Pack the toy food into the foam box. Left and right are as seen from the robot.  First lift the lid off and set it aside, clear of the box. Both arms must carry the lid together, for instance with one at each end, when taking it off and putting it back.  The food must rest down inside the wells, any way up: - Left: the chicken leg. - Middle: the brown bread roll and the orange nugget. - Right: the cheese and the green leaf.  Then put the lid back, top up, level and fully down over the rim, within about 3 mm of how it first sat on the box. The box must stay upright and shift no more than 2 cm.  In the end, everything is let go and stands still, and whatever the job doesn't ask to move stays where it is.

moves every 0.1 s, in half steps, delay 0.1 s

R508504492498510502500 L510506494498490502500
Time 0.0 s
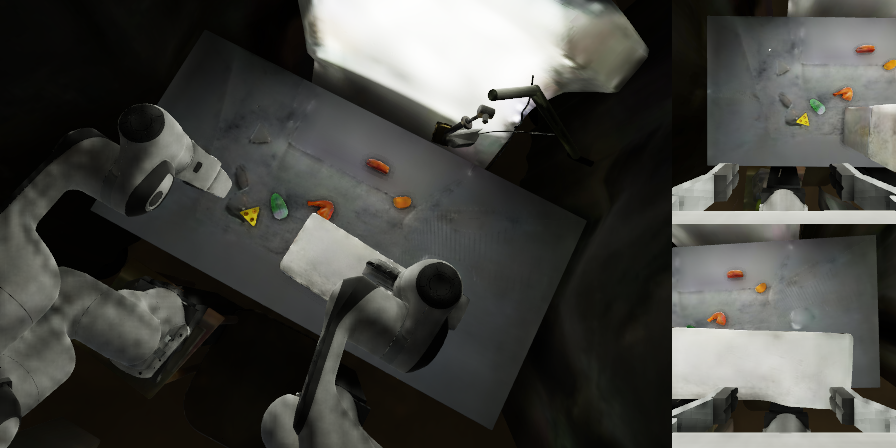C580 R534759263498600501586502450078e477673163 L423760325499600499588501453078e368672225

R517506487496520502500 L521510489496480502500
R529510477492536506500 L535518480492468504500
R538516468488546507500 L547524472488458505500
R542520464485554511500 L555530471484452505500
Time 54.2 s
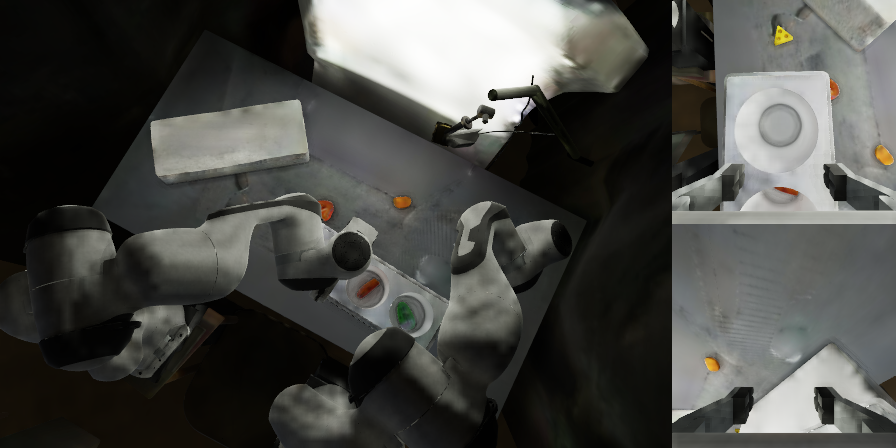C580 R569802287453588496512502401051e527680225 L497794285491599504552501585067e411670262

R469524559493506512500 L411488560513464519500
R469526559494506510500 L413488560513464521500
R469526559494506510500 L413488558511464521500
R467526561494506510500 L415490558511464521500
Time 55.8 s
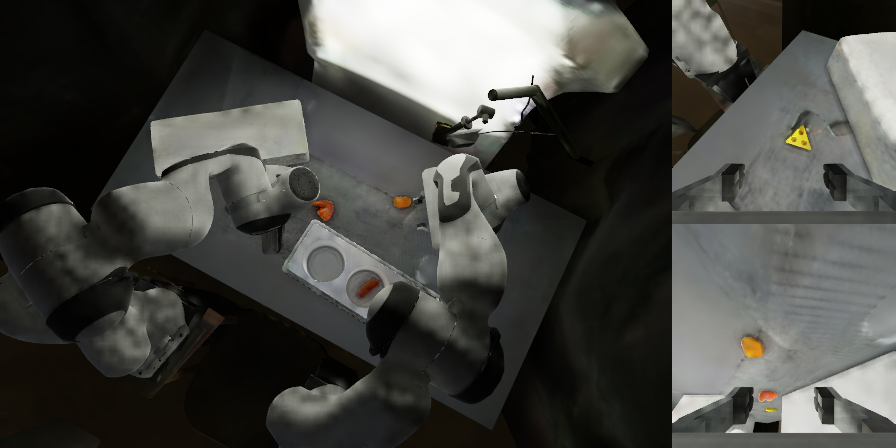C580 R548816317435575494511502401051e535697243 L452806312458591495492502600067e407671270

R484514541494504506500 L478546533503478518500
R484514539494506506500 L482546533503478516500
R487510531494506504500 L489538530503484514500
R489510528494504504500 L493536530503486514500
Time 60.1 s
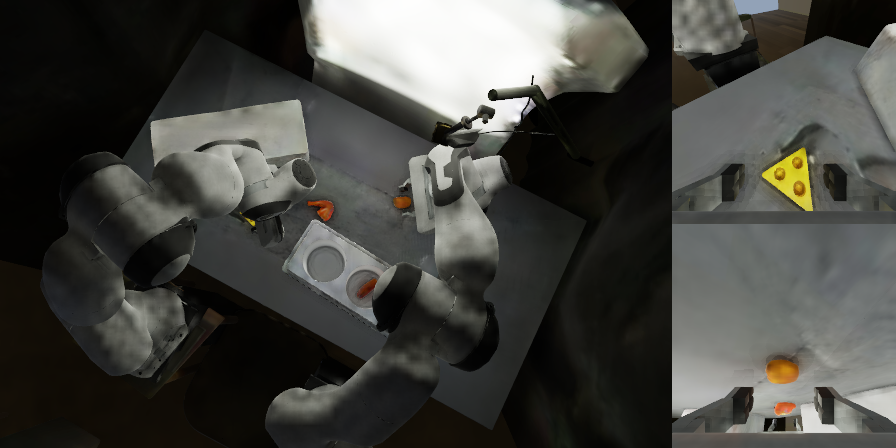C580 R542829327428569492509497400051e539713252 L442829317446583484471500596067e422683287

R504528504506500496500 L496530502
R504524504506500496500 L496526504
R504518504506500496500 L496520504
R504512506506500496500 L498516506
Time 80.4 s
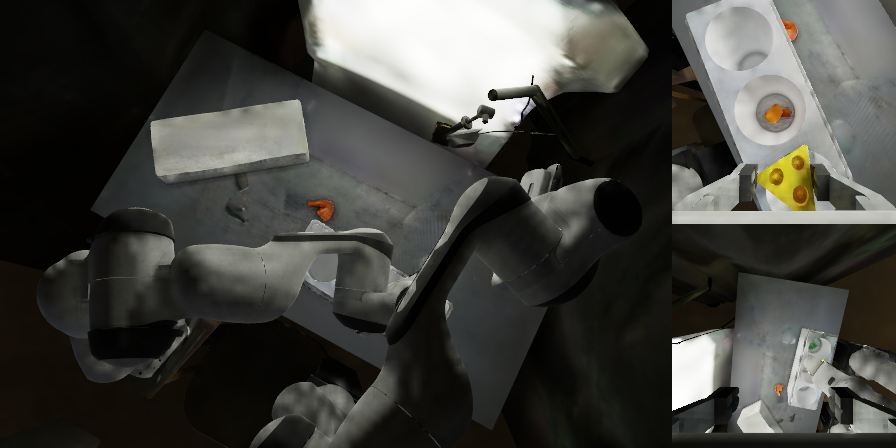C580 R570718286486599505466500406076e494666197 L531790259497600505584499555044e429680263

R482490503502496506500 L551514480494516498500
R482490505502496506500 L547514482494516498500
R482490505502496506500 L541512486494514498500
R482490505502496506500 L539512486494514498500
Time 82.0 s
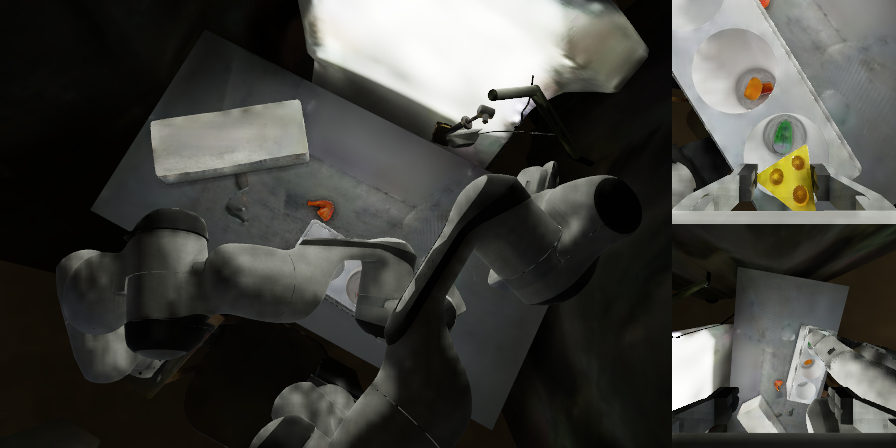C580 R568716287484599505467499406076e494666197 L541794253500600501590499544044e437686265

L512498499
L512498499
L512500499
L510500500
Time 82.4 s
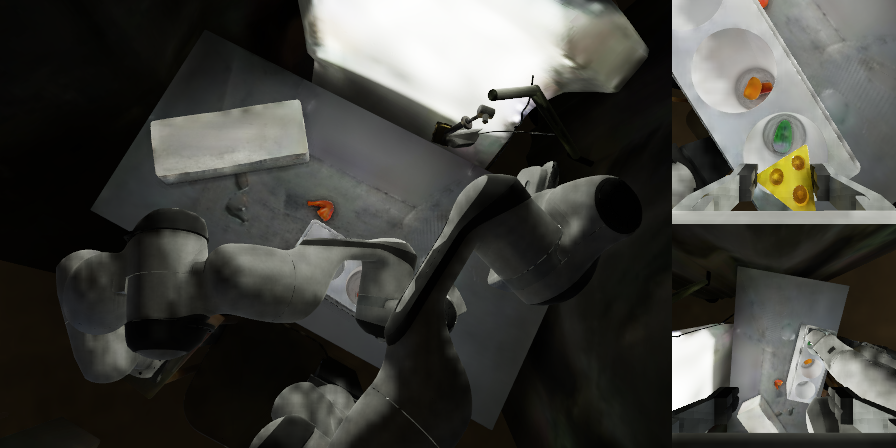C580 R568716287483598505467499406076e494666197 L542794253501600501590499543044e438686265

L506502502
L504500502
L502500504
hold
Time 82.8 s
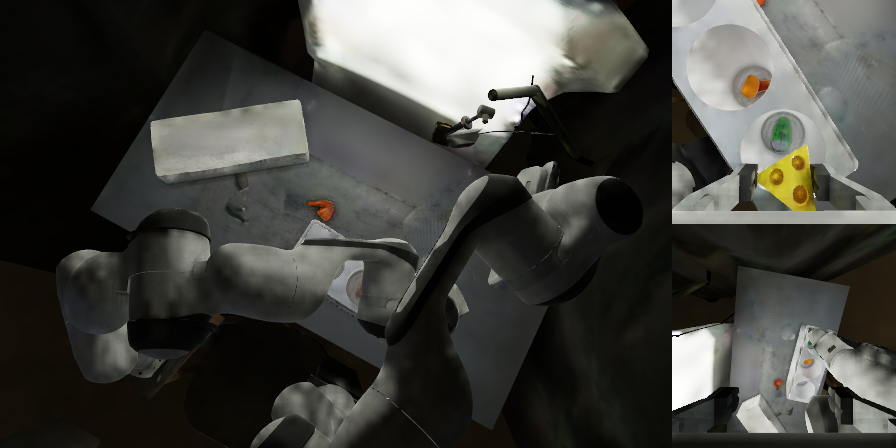C580 R568716287483598505468500405076e494666197 L543794253501600500591499542044e438687265

hold
hold
hold
hold
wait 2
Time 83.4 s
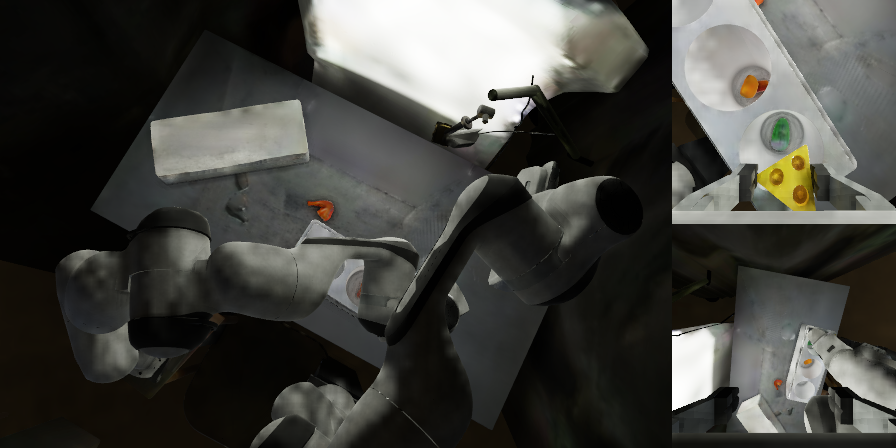C580 R568716287483598505468500405076e494666197 L543794253501600500591499542044e438687265

hold
hold
hold
hold
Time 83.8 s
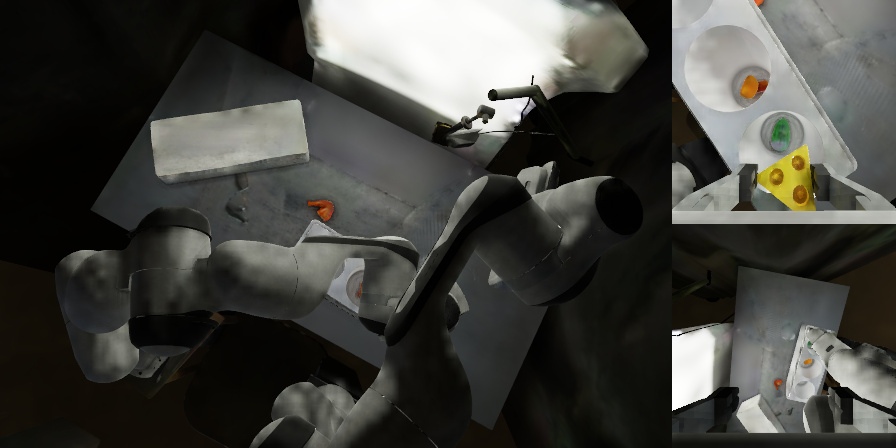C580 R568716287483598505468500405076e494666197 L543794253500600499591500542044e438687266

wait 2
L502518500
L502536502
L504534502
L506542502
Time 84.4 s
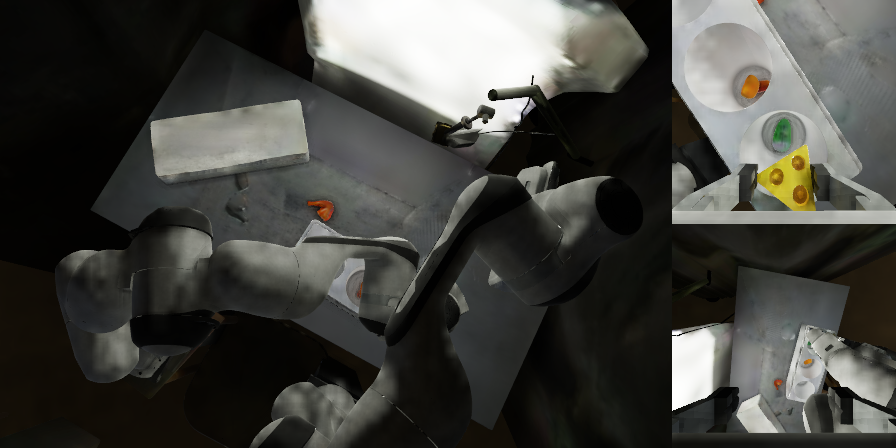C580 R568716287483598505468500405076e494666197 L542797253499600499591502542044e439688266

L508542504
L510540504502500494500
L510530504502498494500
L510526502504498494500
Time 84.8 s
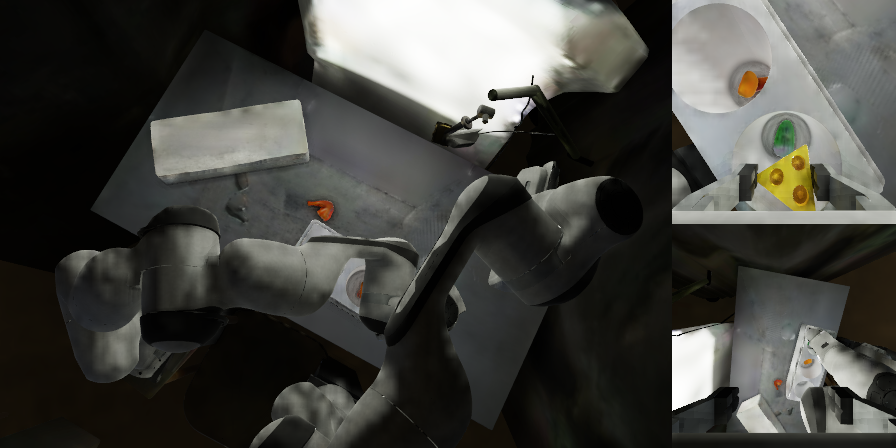C580 R568716287483598505468500405076e494666197 L542802253498600498591503541044e441690267

L508524502504498494500
L508522502504498494500
L506524500504498492500
L506526500504498492500
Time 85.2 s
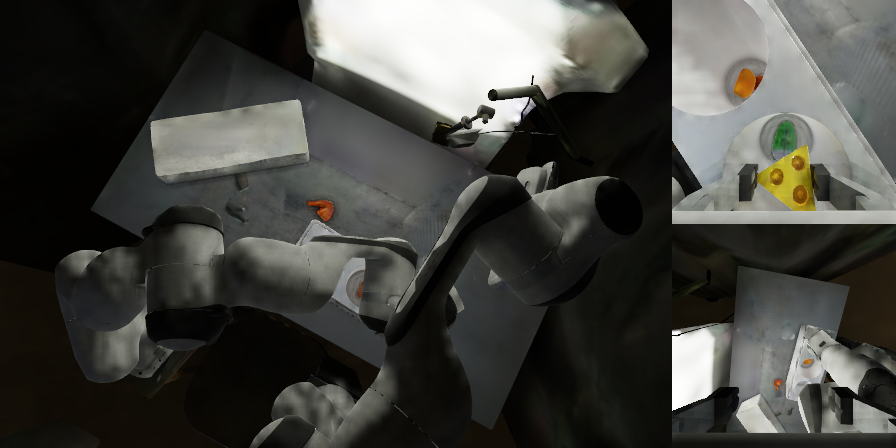C580 R567716287483598505468499405076e494666197 L542805253497600498591503541044e443692268

L504526500504496494500
L504520498504496494500
L504512498504496494500
L506506498504496492514
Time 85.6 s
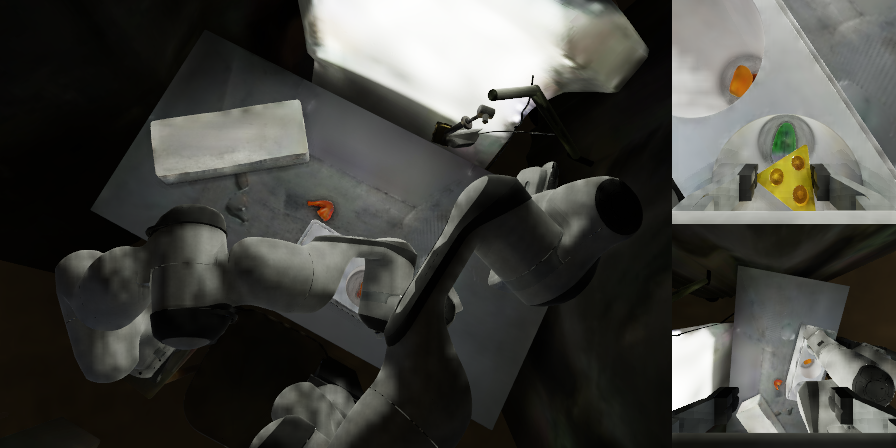C580 R567716287483598505468500405076e494666197 L542807253497600498591503541044e444693268

L506504500504496492506
L506504500504496494500
L504504500504496494494
L504504500504496494509
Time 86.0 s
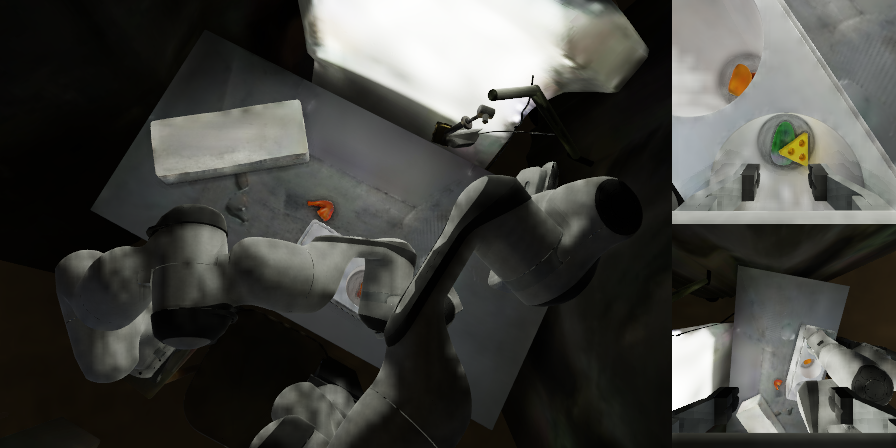C580 R567716287483598505468500405076e494666197 L542807253498600498591503541046e444693268

L504504500504496494500
L504504500504496494500
L504504500504496494500
L502504498504496494500
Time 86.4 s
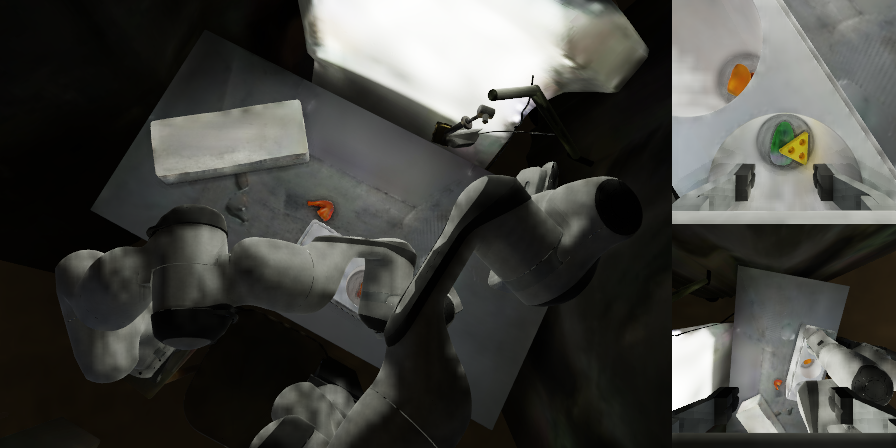C580 R567716287483598505468500405076e494666197 L543807254499600498591502541049e444693267

L498504498
L496502498
L494502500
L494502502
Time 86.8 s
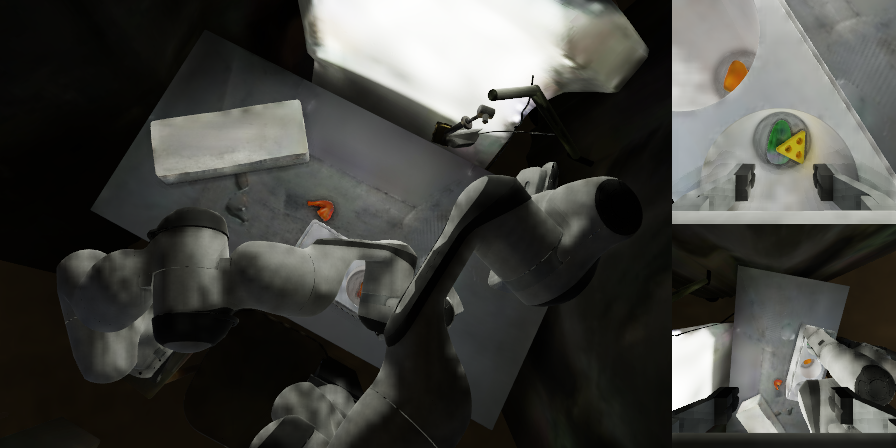C580 R567716287483598505468500405076e494666197 L543808253500600499591500542049e444693267

L494502502
L494502502
L494502500
L494500500
L496498500
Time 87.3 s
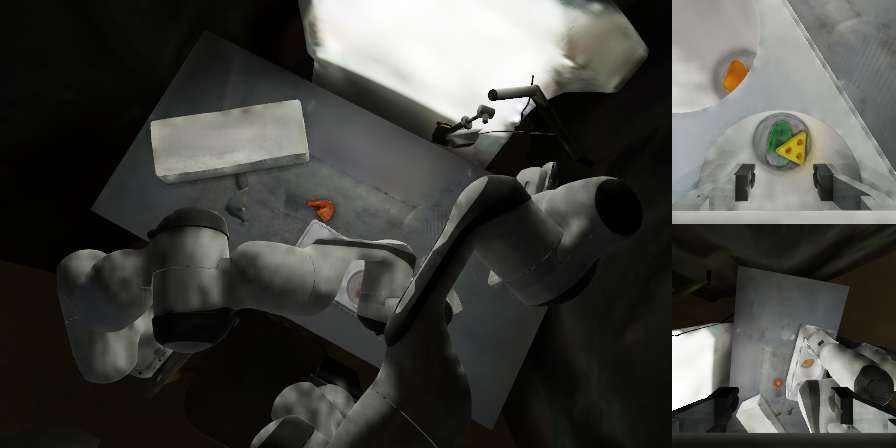C580 R567716287483598505468500405076e494666197 L543808253501600500591500542049e444693267

L498496500
L498494500
L498494500
L498494500
L498494502
L498494502
L498494502
L498494502
L498494502
L498494500
L498494500
L498496500
hold
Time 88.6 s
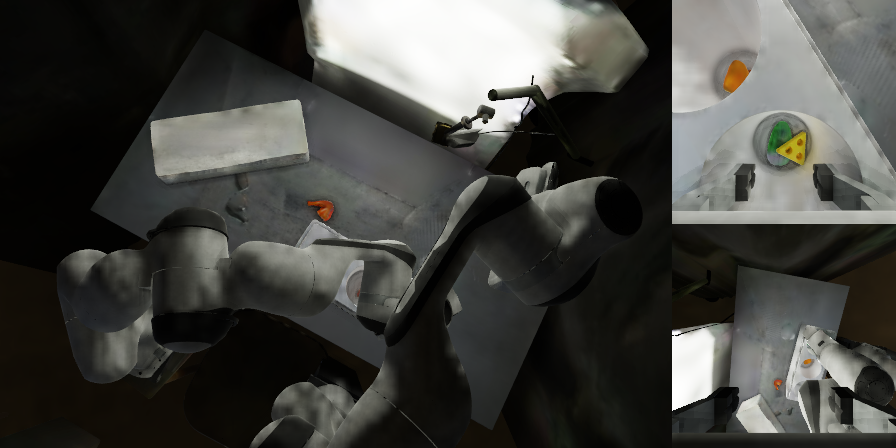C580 R567716287483598505468500405076e494666197 L543808253501600500590499543049e444693266

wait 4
L494482500
L490464500
L486430509500504502500
L479400519498508502500
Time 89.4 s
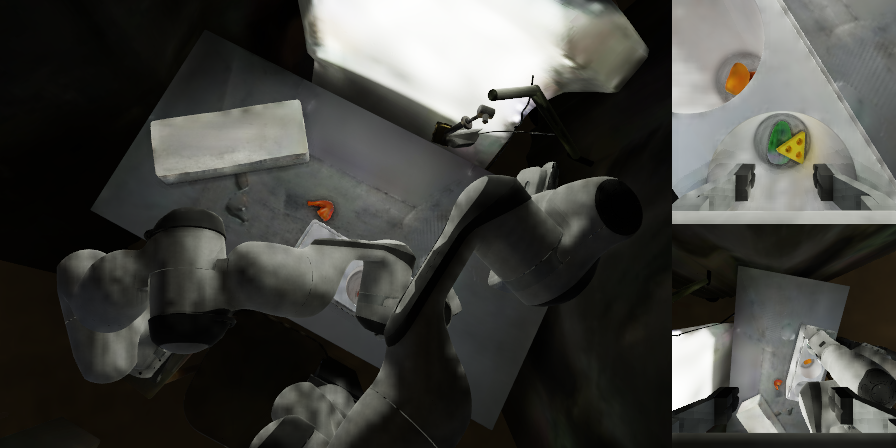C580 R567716287483598505468500405076e494666197 L543805254502600501591498542049e441691266

L470412545494524502500
L461438566488538501500
L452470584486550503500
L450492590484554505500
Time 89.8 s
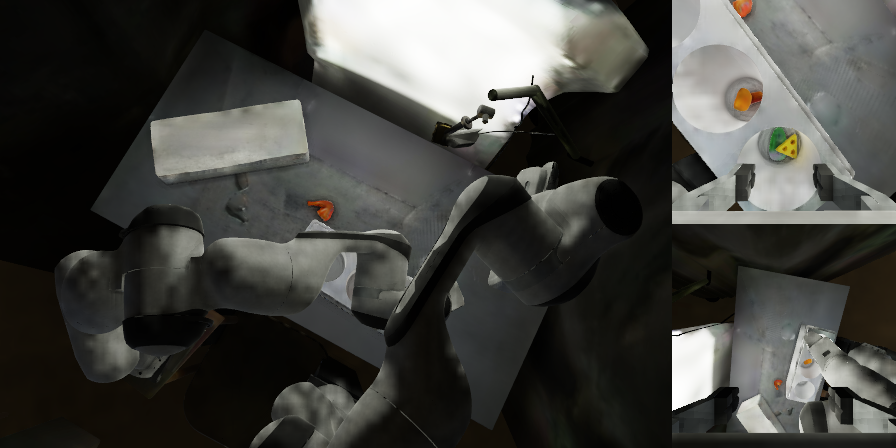C580 R567716287483598505468500405076e494666197 L541794260504600501594496533049e436685267

L452500588482556505500
L456498580480558503500
L460494576480558503512
L460492576480560503512
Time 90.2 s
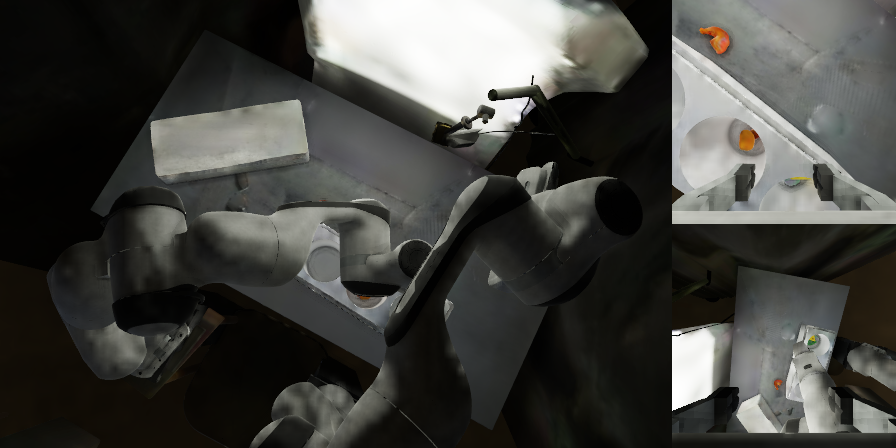C580 R567716287483598505468500405076e494666197 L534794277501600494600499504054e431683274

L461492574482560503507
L459494574480560503500
L455498572480558505500
L453502570480558505500
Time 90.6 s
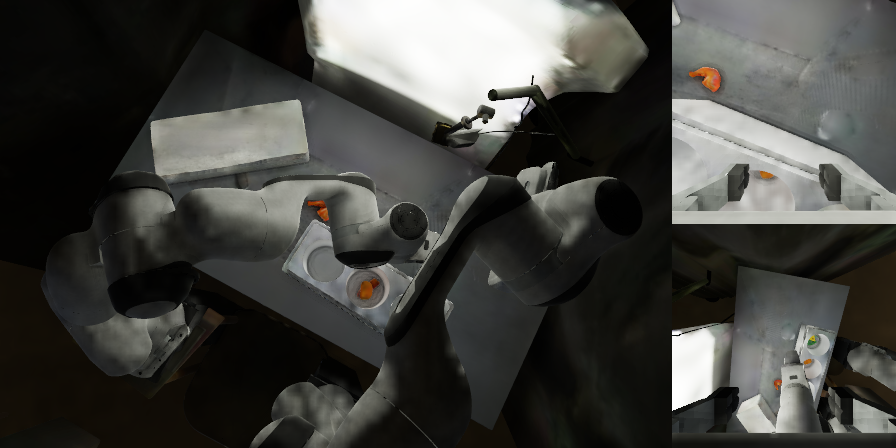C580 R567716287483598505468500405076e494666197 L528794290497599490597500477060e427683279

L451510566480558505500
L451514564480558505500
L449524560482542505500
L449530558484528503500
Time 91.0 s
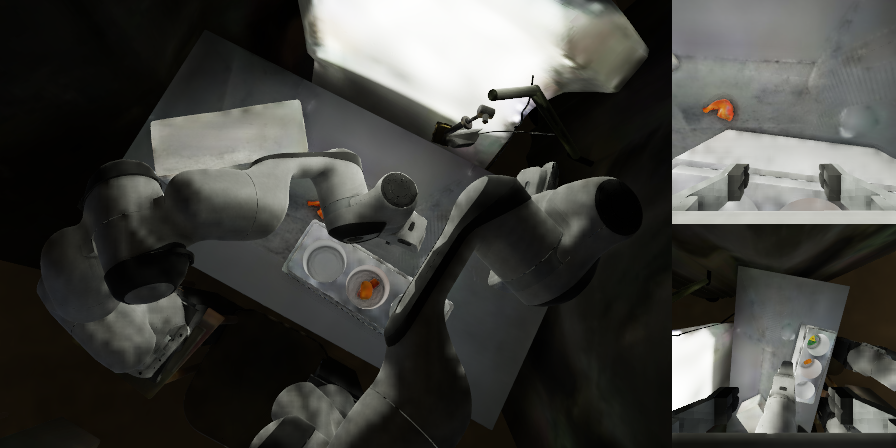C580 R567716287483598505468500405076e494666197 L519796302491599487588502453060e424683284

L447538554486516501500
L443542553488510499500
L442548549490508500500
L442552549492506498500
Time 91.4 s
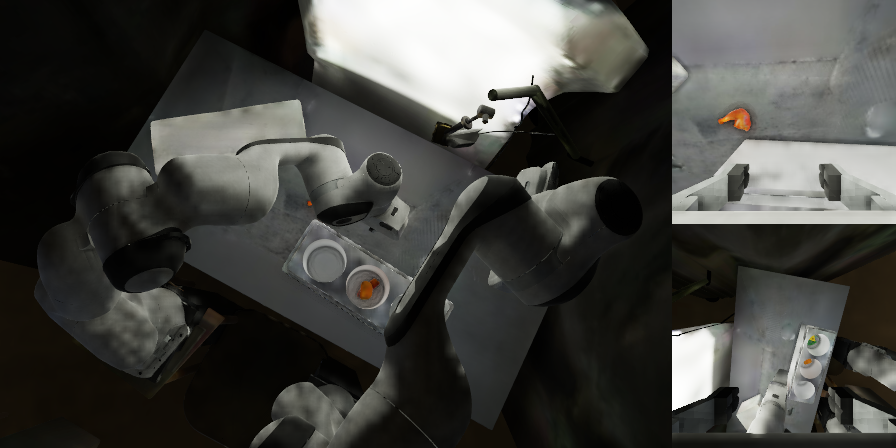C580 R567716287483598505468500405076e494666197 L511800309488598484587503450060e422683287

L442556543494506496500
L442558541494506496500
L444558537496506494500
L452552534496506494500
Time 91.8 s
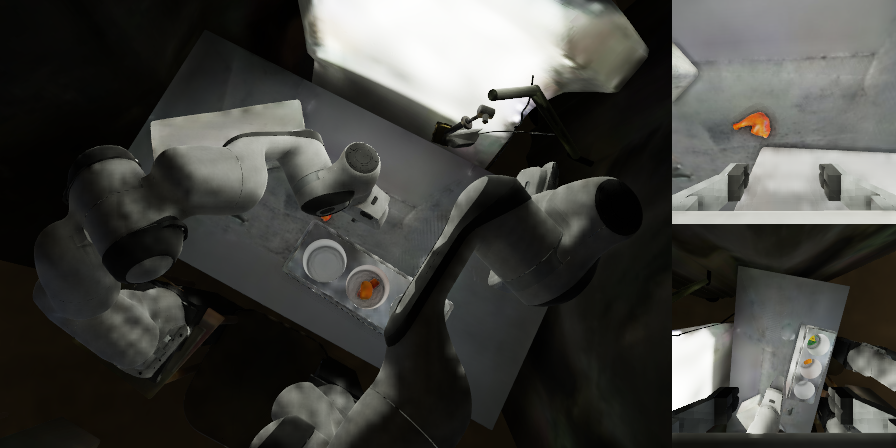C580 R567716287483598505468500405076e494666197 L501807316488598483587503450060e420684290

L461546528496508496500
L477532519494508496500
L485526515494506496500
L491524514496506494500
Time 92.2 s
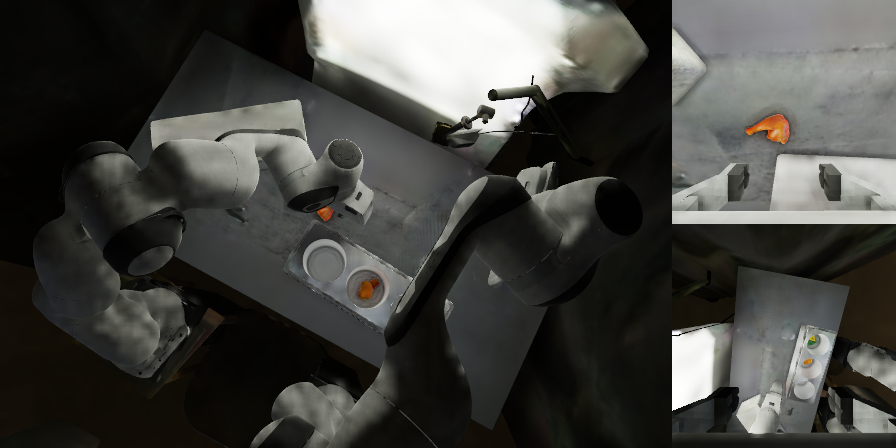C580 R567716287483598505468500405076e494666197 L493813319487598483586503450060e419684292

L491524516496506494500
L491524516496506496500
L491524516496506496500
L493522516496506496500
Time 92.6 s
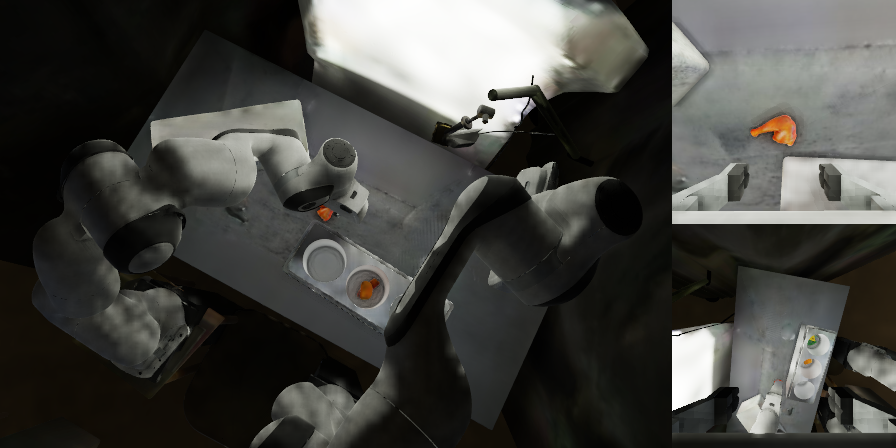C580 R567716287483598505468500405076e494666197 L491815321488598484586503450060e418684293

L493522514494506496500
L493522514494506496500
L499518512494506494500
L504516510496506494500
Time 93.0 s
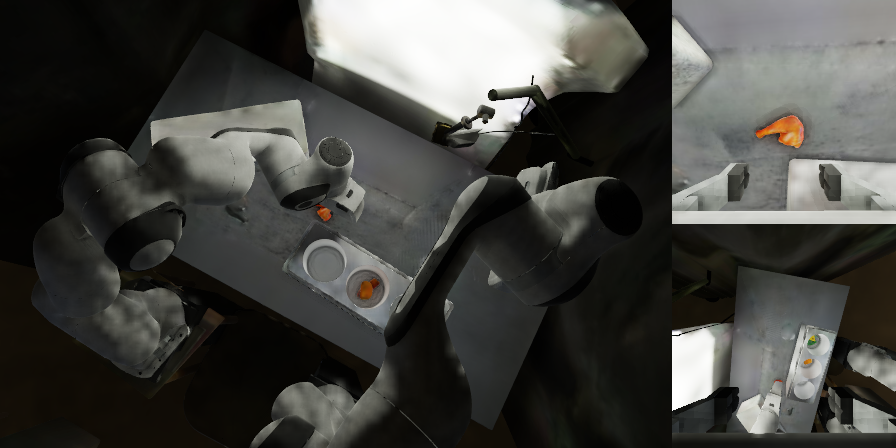C580 R567716287483598505468500405076e494666197 L488817322487598483586503450060e418685293

L506512508496506494500
L508510506496506496500
L508510506496506496500
L508510506496506496500
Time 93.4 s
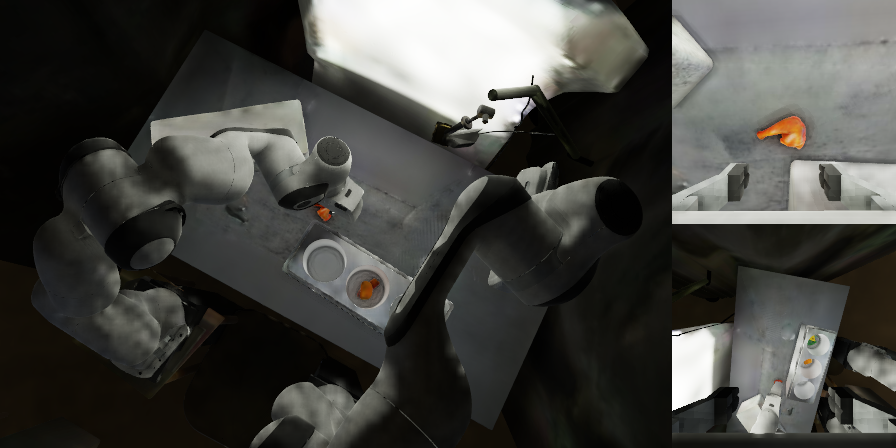C580 R567716287483598505468500405076e494666197 L488817322488598484586502450060e418685294

L508510506496506496500
L508510506496506496500
L508510506496506496500
L508510506496504496500
L508508506
L510504504
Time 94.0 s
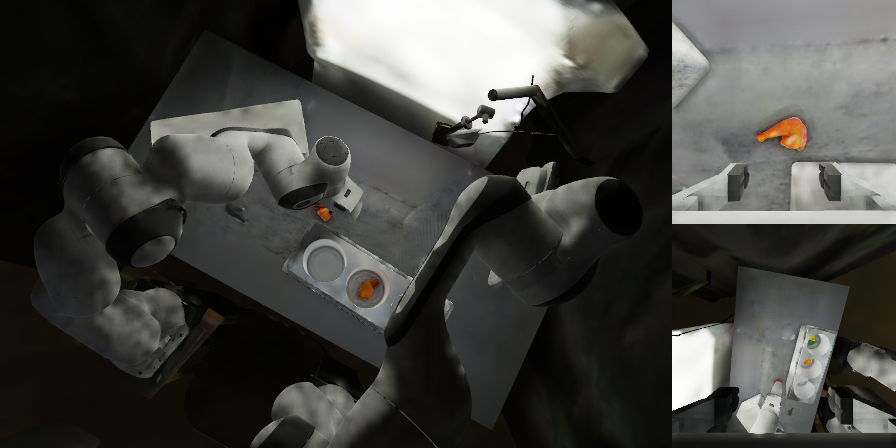C580 R567716287483598505468500405076e494666197 L488818323489598483585501448060e418685294

L510500502
L512498501
L512498501
L512498501
L512498501
L510498502
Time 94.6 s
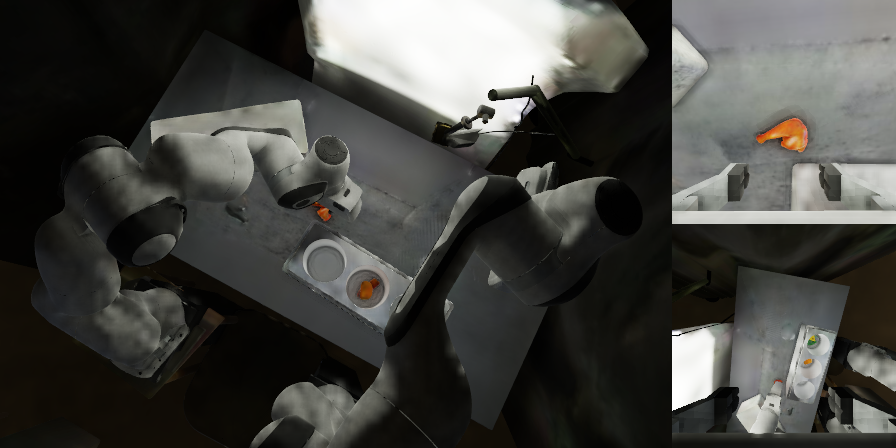C580 R567716287483598505468500405076e494666197 L488819323489598483585500447060e418686295

L508498502
hold
hold
hold
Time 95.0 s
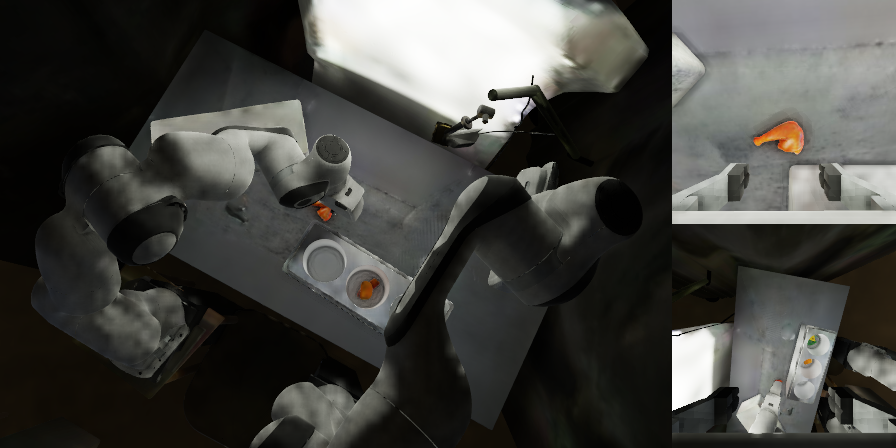C580 R567716287483598505468500405076e494666197 L489818323490598483585500448060e418686296

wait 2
L504510500498500502495
L508520500498502502495
L514530501498502502491
L518536501500502502491
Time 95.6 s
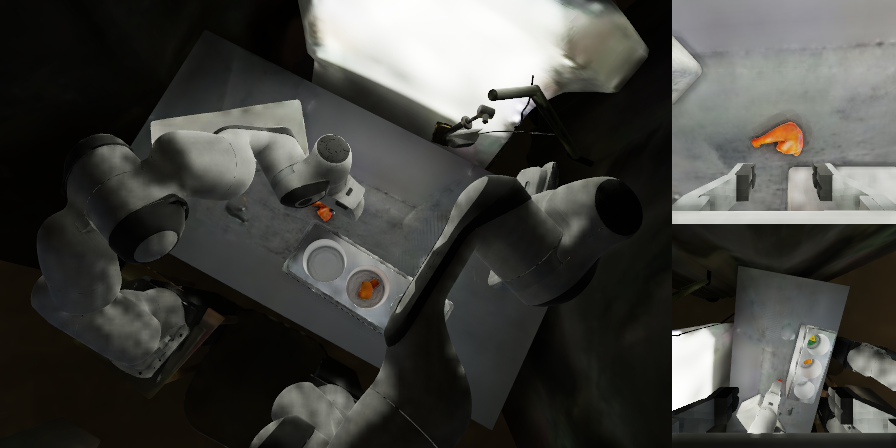C580 R567716287483598505468500405076e494666197 L490820323490598482585499447053e419687297

L516528501500502502491
L512528501502500502491
L508526498502500500491
L504526498504500500491
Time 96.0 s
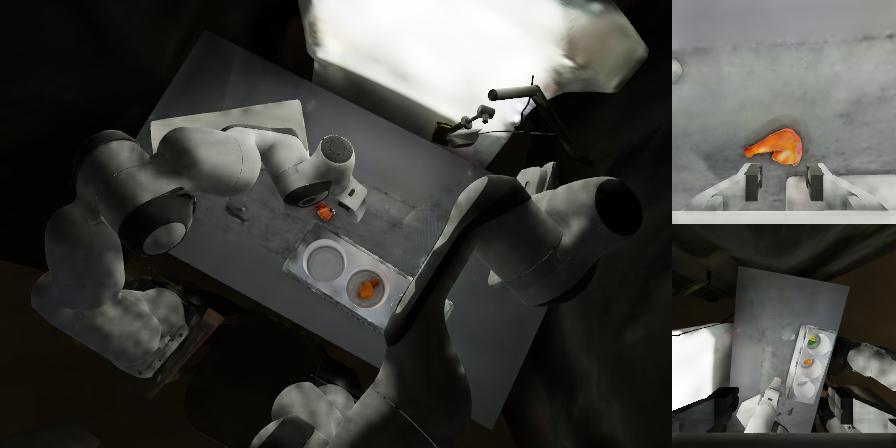C580 R567716287483598505468500405076e494666197 L491824323489597480584498446017e420690300

L504520500504500500493
L502520500504498500491
L502520502506498500494
L502522502506498500506
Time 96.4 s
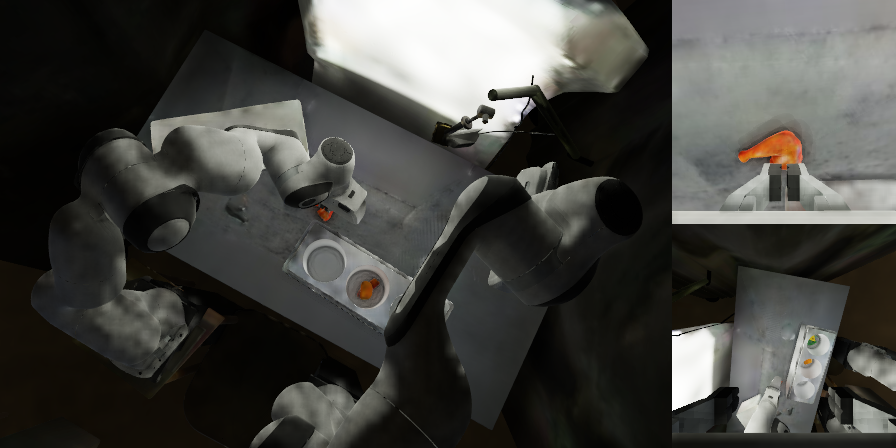C580 R567716287483598505468500405076e494666197 L491826322490597480584498446018e421692301

L500524502506498502493
L502518500506498502509
L502512502506498502500
L504508502506498500500
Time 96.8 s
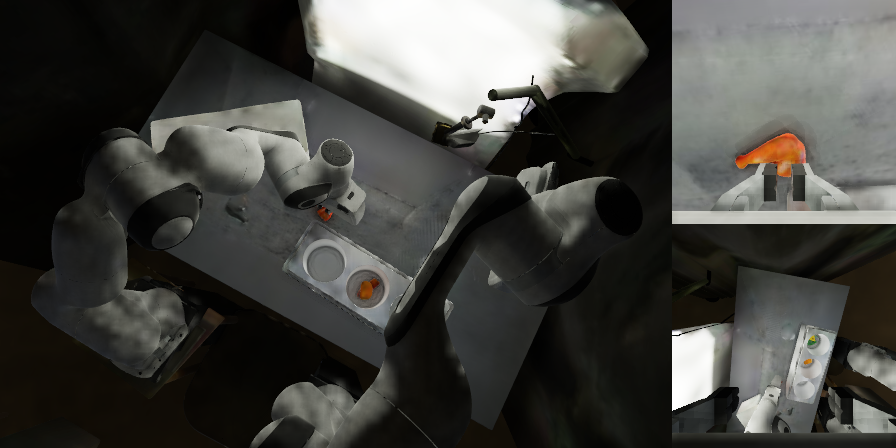C580 R567716287483598505468500405076e494666197 L491829322489597479584498446010e422693302

L504504502506498500500
L504504502506498500500
L504506502506498500500
L502506502506498500500
L502506502506498500500
L502506502506498500500
L502506502506498502500
L502506502506498502500
L502504500
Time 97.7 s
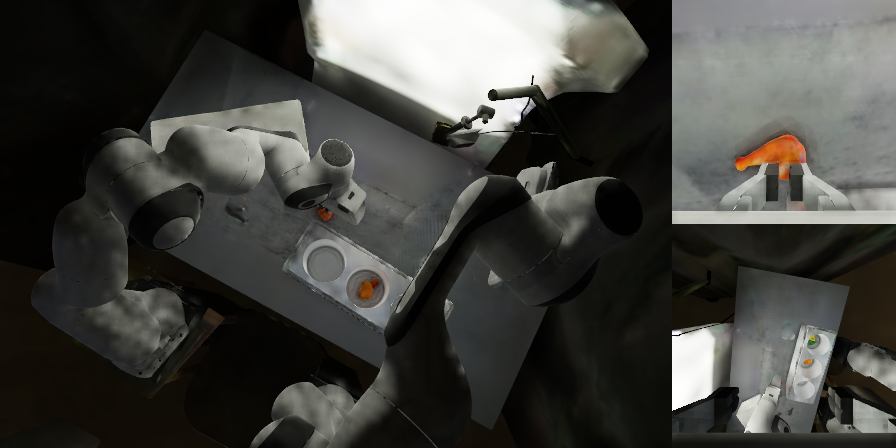C580 R567716287483598505468500405076e494666197 L491829323489597480584498445009e422693302

L500504500
L500504500
L500504500
L508504502504492502500
L518504507504486502500
L530504511504480502500
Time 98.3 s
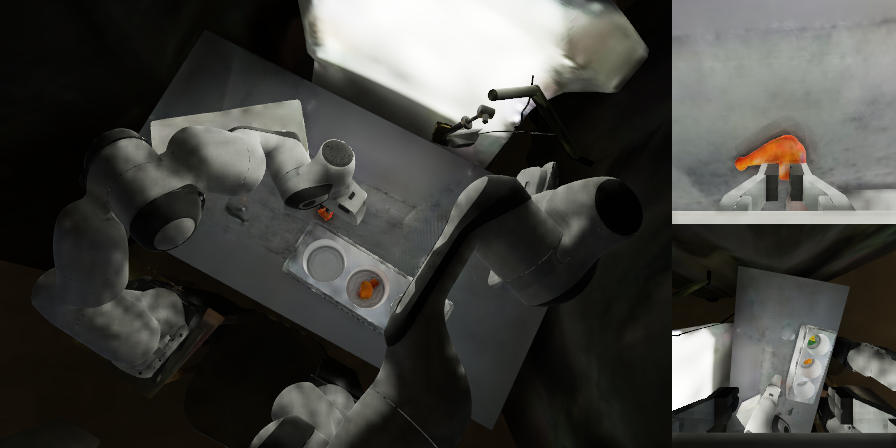C580 R567716287483598505468500405076e494666197 L492829323489598481584499446009e423694301

L541504514502474502500
L547506514502472502500
L551506514500470502500
L549506514500468502500
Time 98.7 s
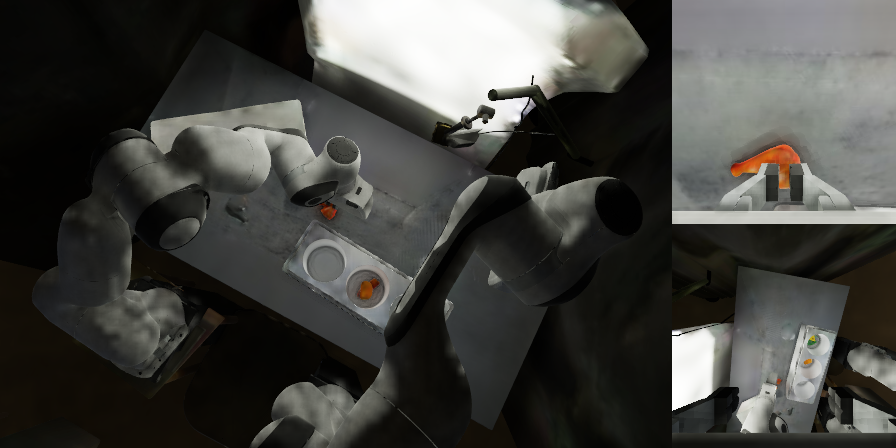C580 R567716287483598505468500405076e494666197 L498829326492598481589499455009e425696302

L549504514498468504500
L549502514498468504500
L549500514498468506500
L549500514498468506500
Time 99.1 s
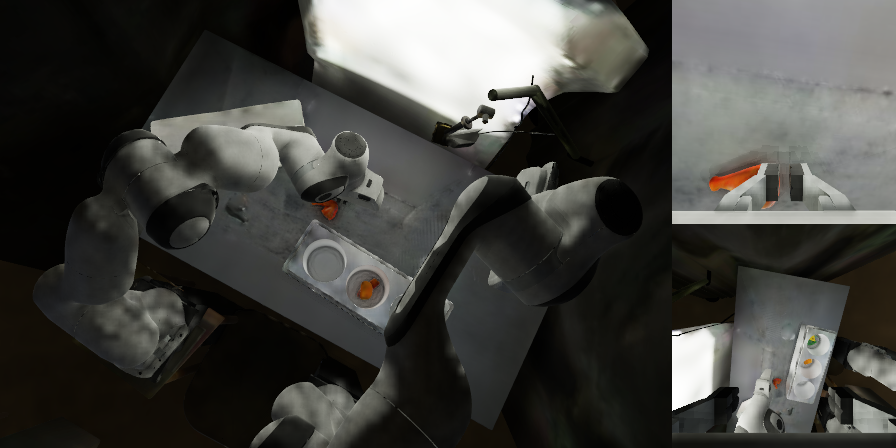C580 R567716287483598505468500405076e494666197 L504829328496598481595498467009e428699303

L549500514498468506500
L551500514498468506500
L551500512498468506500
L538500508498476504500
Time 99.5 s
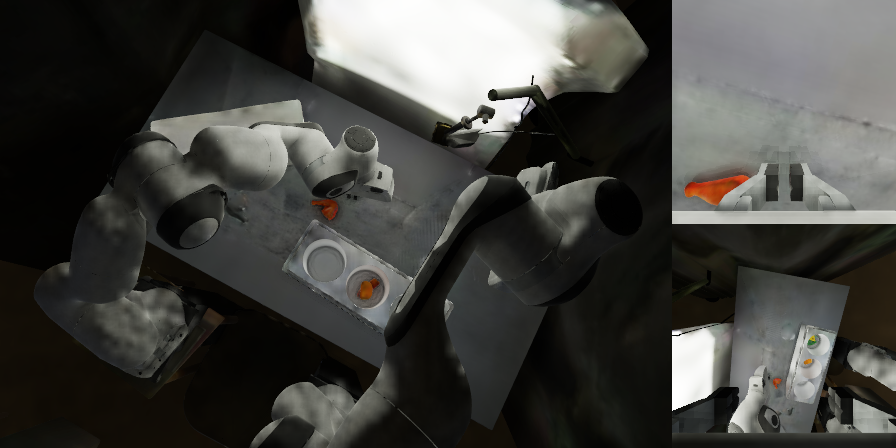C580 R567716287483598505468500405076e494666197 L511829331498598480598498480009e430702303

L524500501498484504500
L510490498498490504500
L504480496498492506500
L504450494498492506500
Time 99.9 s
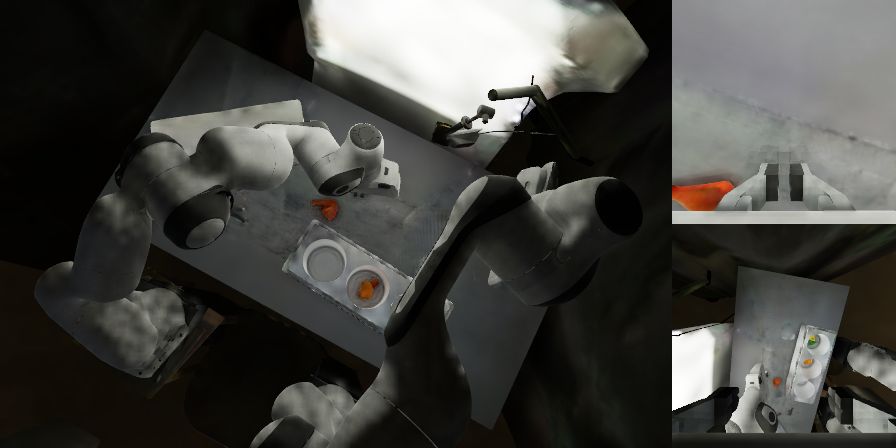C580 R567716287483598505468500405076e494666197 L514830332499598480599498485009e432704303

L506422492500492506500
L506420490508480504540
L507426488518468503540
L505440482524460503540
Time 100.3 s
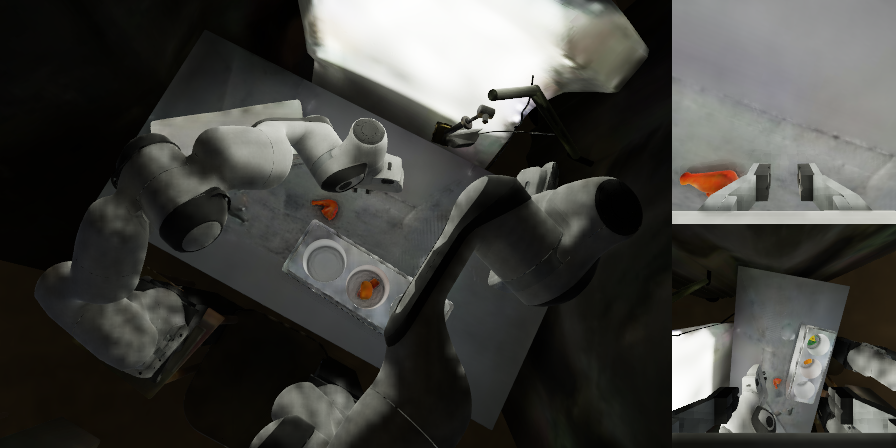C580 R567716287483598505468500405076e494666197 L516822334500598483600498491044e432701301

L499454480530456503527
L497462480534454506515
L495464484536452506500
L495462486536452506500
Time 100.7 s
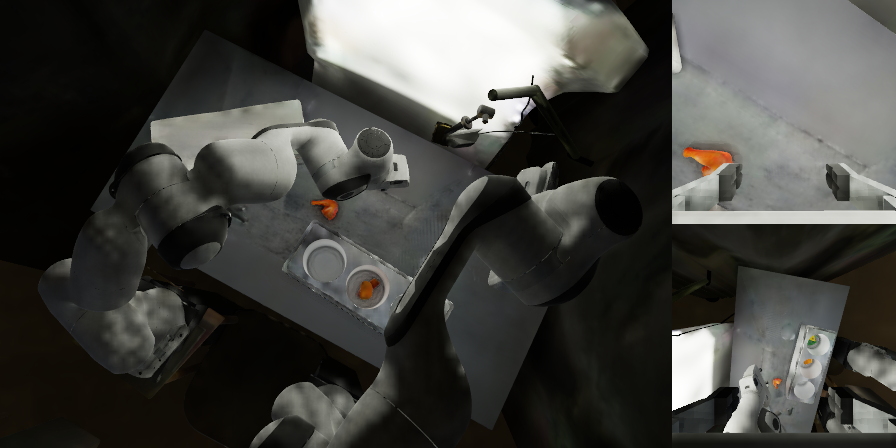C580 R567716287483598505468500405076e494666197 L519818333500600494600500508072e433697295

L497460488536452506500
L497462488536452508500
L496466490534452510500
L496474490534452512500
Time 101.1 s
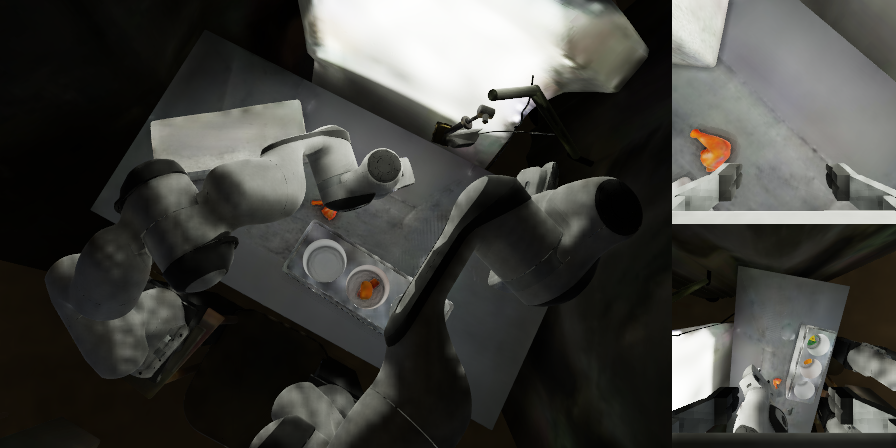C580 R567716287483598505468500405076e494666197 L520816332496599511595501530072e437694286

L496482490531452513500
L496486494531452515500
L500492498531452517500
L502498502531452519500
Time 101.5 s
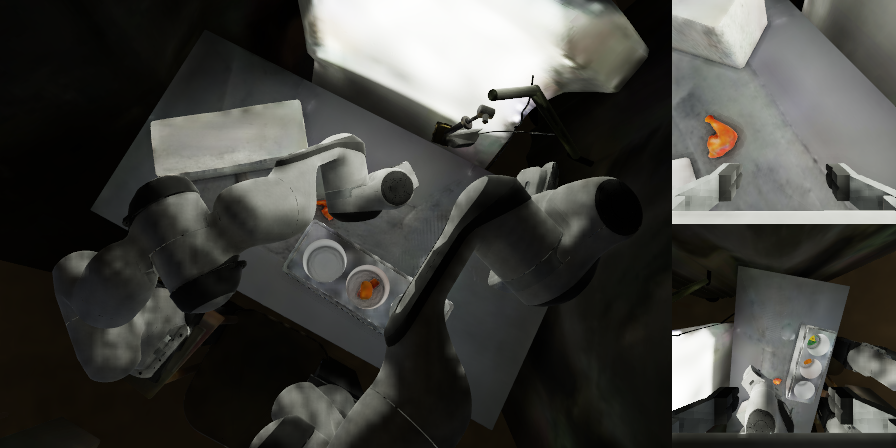C580 R567716287483598505468500405076e494666197 L520815330486596523587501550072e441695279

L506504504531452521500
L506508504529452521500
L508510504529452523500
L508508506529454525500
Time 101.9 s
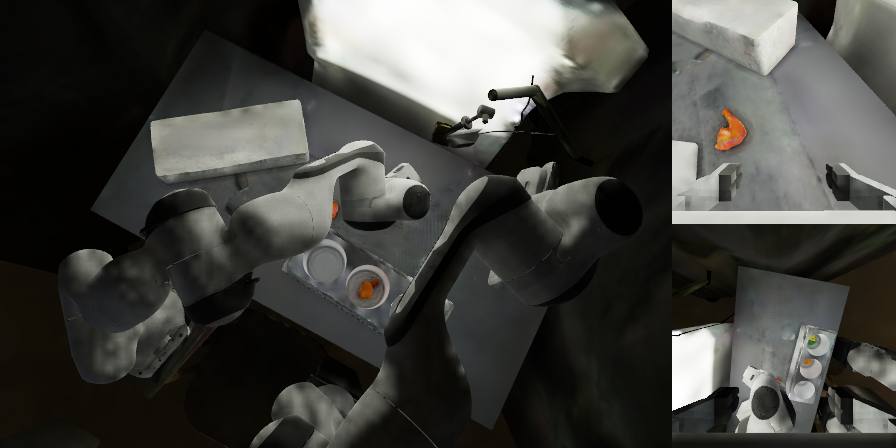C580 R567716287483598505468500405076e494666197 L519816330468590530572502569072e447700274

L510508506529454525500
L512508505527454525500
L512508501525452527500
L512510497521452527500
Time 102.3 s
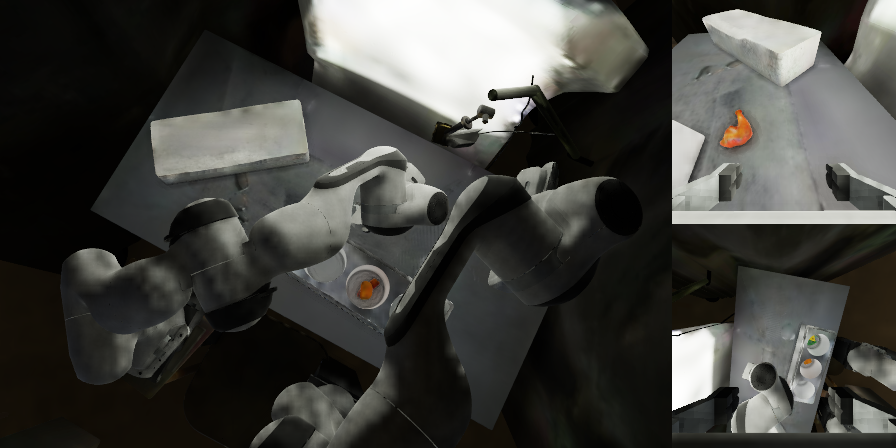C580 R567716287483598505468500405076e494666197 L518818331452582532558502581072e453708273

L514510497519452527500
L516506497515464519500
L518502495510476510500
L516496493508486504500
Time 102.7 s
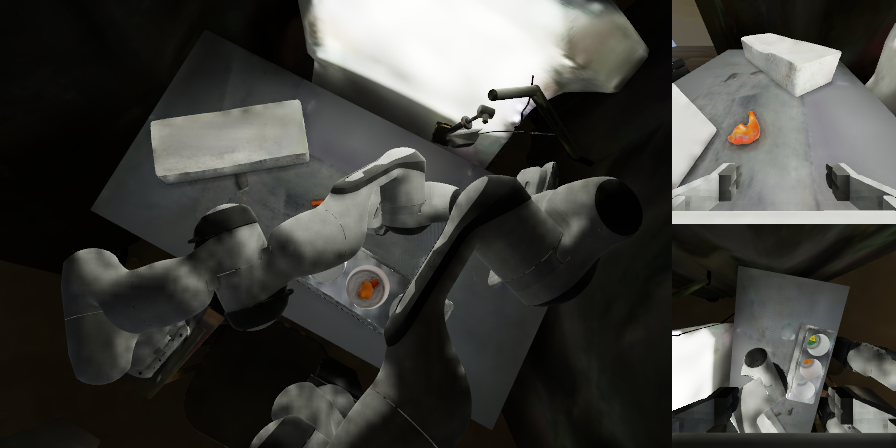C580 R567716287483598505468500405076e494666197 L518821331437572528542502591072e458719273

L514490491504490502500
L510484490504492500500
L509484488502492500500
L507484488502492500500
